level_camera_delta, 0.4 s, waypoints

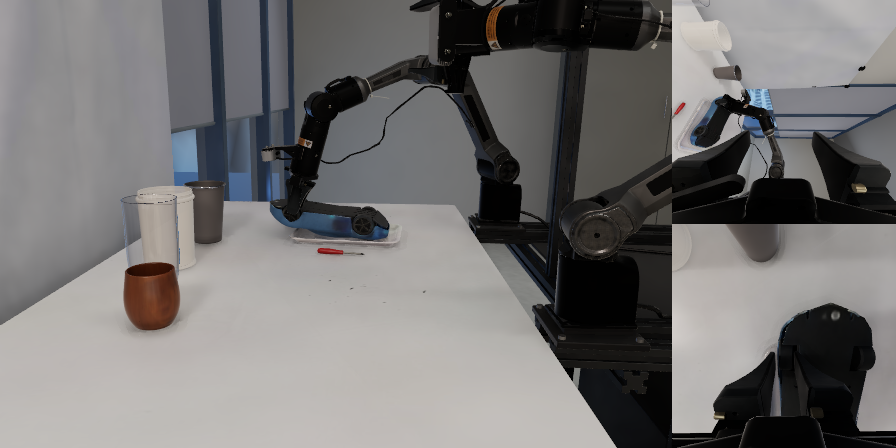R -91 246 1190, -26 96 2, 14 2 99, 23. L 125 -76 888, -67 3 74, 1 -100 5, 83. Camera 321, 0 23 97, 100 0 0

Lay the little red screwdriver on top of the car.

R502486500500500502499 L500500500500500500501
